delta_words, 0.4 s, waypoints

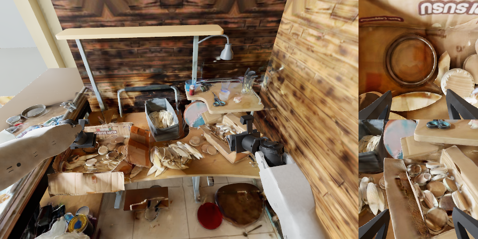R 234 536 532, -23 47 85, 97 0 26, 71. L -465 662 603, -11 90 43, 99 6 12, 61. Base. Camera 733, -1 64 77, 100 1 0

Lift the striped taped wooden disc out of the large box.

R tipaway 0 open 1 L right 56 up 8 near 13 tipnear 4 cw 15 tipleft 3 open 1
